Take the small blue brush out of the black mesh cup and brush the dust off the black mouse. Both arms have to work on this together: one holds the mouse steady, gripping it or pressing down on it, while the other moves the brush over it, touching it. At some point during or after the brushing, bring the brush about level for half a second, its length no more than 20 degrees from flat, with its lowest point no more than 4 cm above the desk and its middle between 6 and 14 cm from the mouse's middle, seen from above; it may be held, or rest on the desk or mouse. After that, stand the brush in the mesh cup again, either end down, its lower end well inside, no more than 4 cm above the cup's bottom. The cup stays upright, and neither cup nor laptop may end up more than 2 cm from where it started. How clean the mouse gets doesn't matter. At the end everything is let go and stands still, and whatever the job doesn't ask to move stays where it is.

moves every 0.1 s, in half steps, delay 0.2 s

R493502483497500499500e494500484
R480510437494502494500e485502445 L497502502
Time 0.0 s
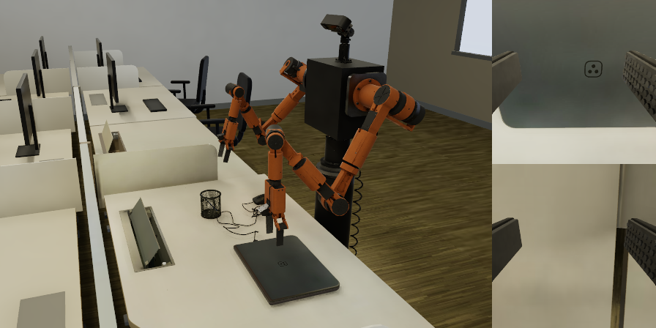C520 R475691777476597492465499594073e524673814 L525689581502600502467499594073e575661593

R464514373489502491500e471498392 L497502502
R458510317489500491500e465488350
R463500282493496493500e467470323
R477486266499492496500e475452315
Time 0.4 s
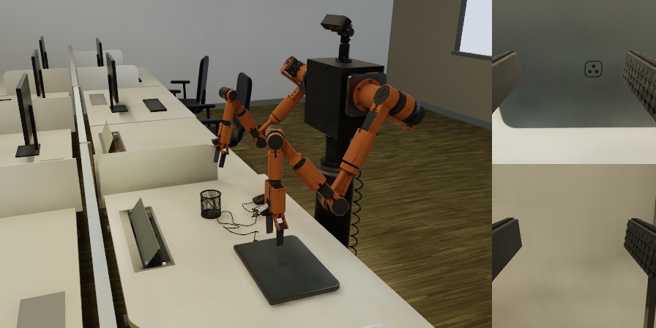C520 R468693752481597486467507594073e520671796 L525689581502600502467499594073e575661593

R493474276506488501500e487440324
R506466306510486508500e500436349
R513468352511488509500e507444385
R512478413507492507500e508464432
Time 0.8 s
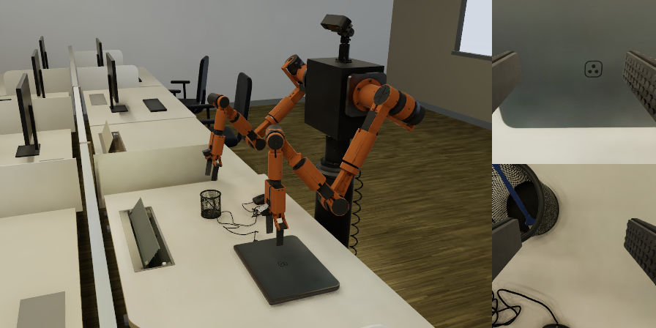C520 R465689706481597487460504592073e516662764 L525689581502600502467499594073e575661593

R506492470e503488476
hold
R499504506
R501504504
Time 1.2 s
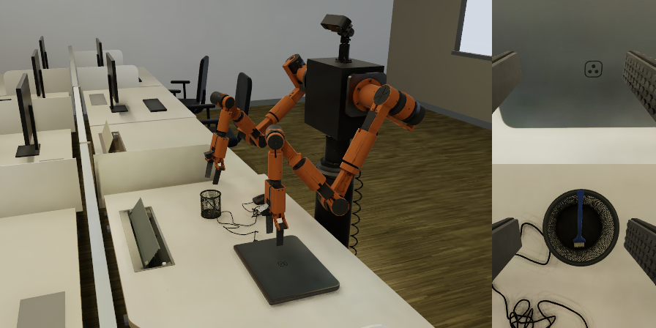C520 R467685695477597489457500590073e517656751 L525689581502600502467499594073e575661593

R501506504
R499504503
hold
hold
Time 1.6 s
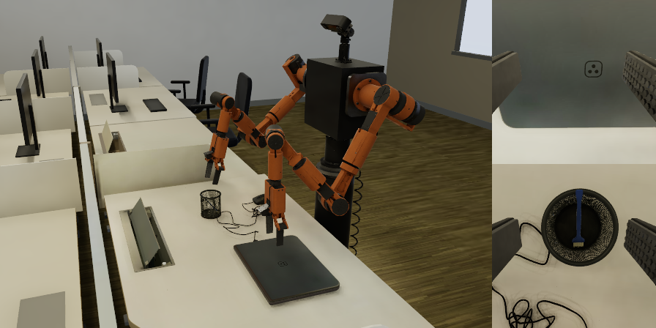C520 R467685695478597489457500590073e517656752 L525689581502600502467499594073e575661593

hold
R499512503500498500460
R498522504500496500460
R496526505500496500460
R496526505500498500480
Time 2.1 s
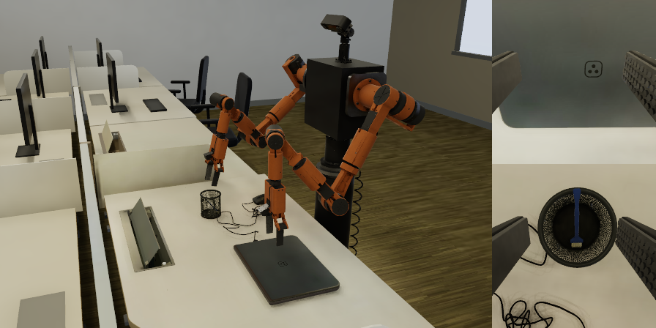C520 R466687696478597489456500590053e517657753 L525689581502600502467499594073e575661593

R496528505500498500500e491510525
R495528503500496500500e487508528
R492526503
R494524499
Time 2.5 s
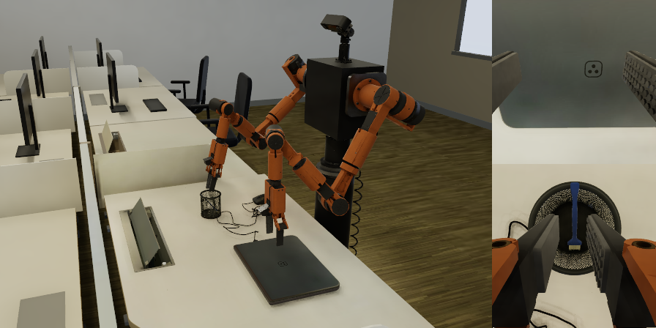C520 R465693697478597489454500589022e518660756 L525689581502600502467499594073e575661593

R496522498
R496520498
R496518498
R496518498e492502513
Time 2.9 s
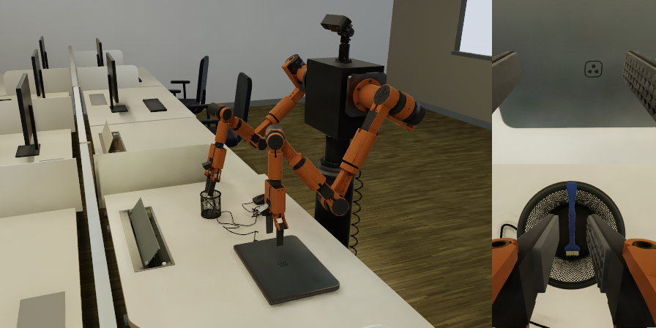C520 R464698696478597489453500588022e517661759 L525689581502600502467499594073e575661593

R497516499e490500514
R496514501
R497512499
R497510499
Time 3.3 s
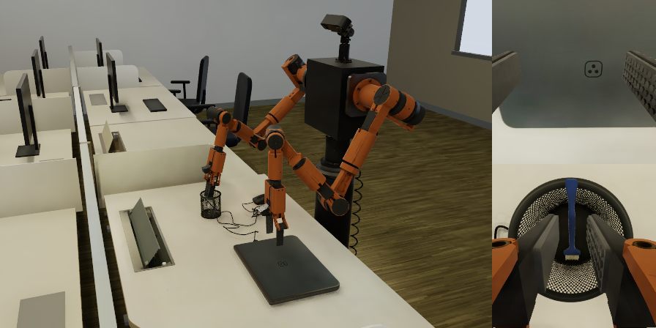C520 R464701696478597489453500588022e517662760 L525689581502600502467499594073e575661593

R497510499
R497510499
R499510498
R499506498
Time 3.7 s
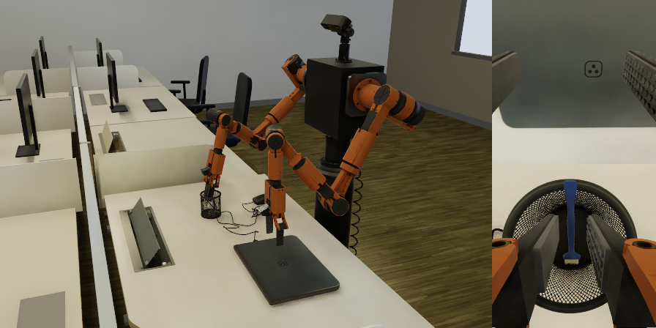C520 R463703696478597489453500588022e517662761 L525689581502600502467499594073e575661593

R499506498e489498509
R497506499e488498511
R496504501
R498506501
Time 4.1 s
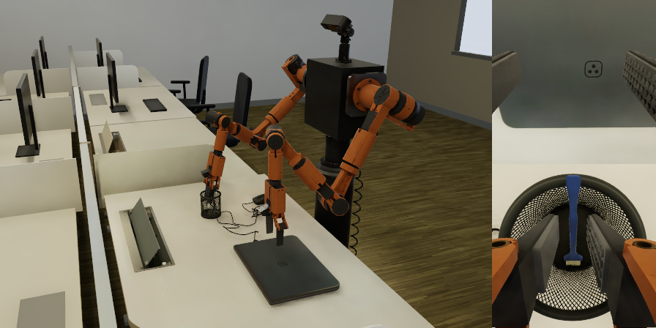C520 R463705695478597489453500588022e517662762 L525689581502600502467499594073e575661593

R500506500
R499504498
R499504498
R499504498
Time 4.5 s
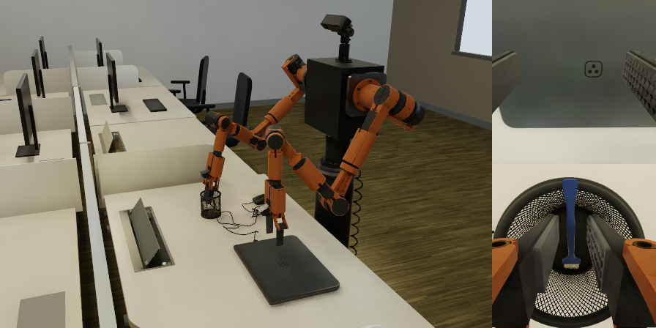C520 R463706695478597489453500588022e516662762 L525689581502600502467499594073e575661593

R497504499
R498506501
R500506500e491498508
R500504500e490498507
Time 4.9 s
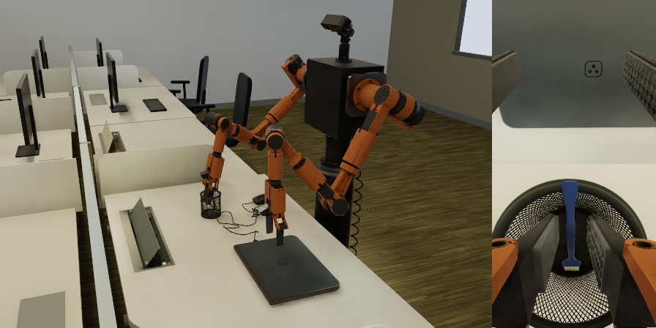C520 R462707695478597489453500588022e516662763 L525689581502600502467499594073e575661593

R497504499
R499504498
hold
hold
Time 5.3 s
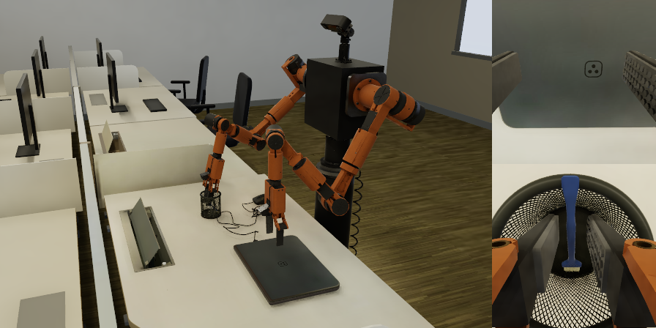C520 R462708695478597489453500588022e515662764 L525689581502600502467499594073e575661593

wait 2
R498500501500500500478
R500500500500500500478
R500500500500500500488
R500500500500500500495
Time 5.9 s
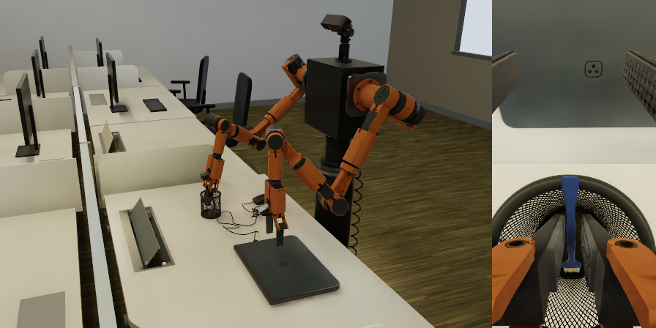C520 R462708695478597489453500588006e515662764 L525689581502600502467499594073e575661593

R500500500500500500495
R500500500500500500495
R500488500
R500476500
R500476500
R500476500
